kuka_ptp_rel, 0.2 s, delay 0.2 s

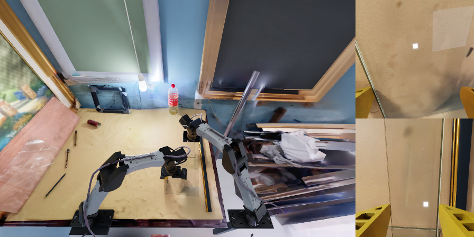R joints 37 135 121 -63 12 36, 432 -117 77, 30 -2 -95, -1 -100 2, 52. L joints -61 130 101 -55 11 -56, 198 -13 22, -12 -18 -98, -8 -98 19, 94. Camera -108 -27 888, 67 0 -74, 0 -100 0

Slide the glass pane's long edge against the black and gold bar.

R: GRIP(47.1)
L: PTP_REL {A1 -0.68, A2 1.30, A3 2.25, A4 -0.60, A5 -0.36, A6 -2.05}
